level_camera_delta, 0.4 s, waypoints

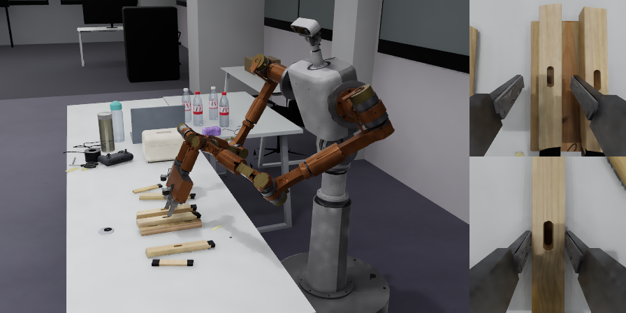R -297 866 1901, -40 92 -1, -2 0 100, 33. L -250 809 1634, -40 91 -12, -30 0 95, 51. Base. Camera 891, 0 34 94, 100 0 0

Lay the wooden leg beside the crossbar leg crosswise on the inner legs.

R504444484500467500489 L531506414500501499500 B500500500
